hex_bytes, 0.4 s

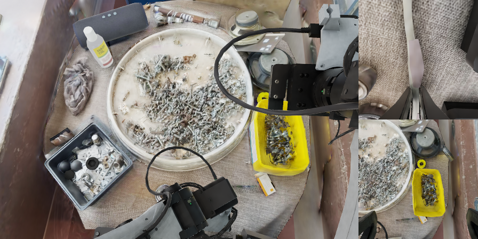R 188 401 199, 4 88 47, 100 -1 -7, 98. L -14 701 12, -1 100 -1, 3 -1 -100, 11. Camera 718, -4 93 35, 100 4 0

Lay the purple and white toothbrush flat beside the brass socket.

80080080080080080000080E80B7F67F281A7FDC35
